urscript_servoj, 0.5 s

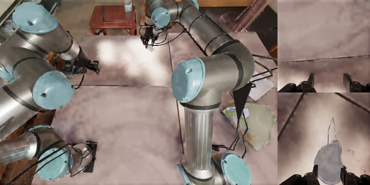R joints 104 -45 50 -95 -90 -15, 733 -42 173, -1 0 -100, -50 87 1, 46. L joints 54 -110 115 -105 -84 -30, 410 265 297, 21 -2 -98, 9 100 0, 61. Camera 80 12 756, 43 2 -90, 2 -100 -1
servoj([1.8194, -0.7773, 0.8779, -1.6620, -1.5716, -0.2693]) # right
rq_move(122) # right
servoj([0.9382, -1.9248, 2.0085, -1.8368, -1.4631, -0.5303]) # left
rq_move(78) # left

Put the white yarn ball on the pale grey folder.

servoj([1.8159, -0.7951, 0.8695, -1.6401, -1.5752, -0.2723]) # right
rq_move(239) # right
rq_move(76) # left
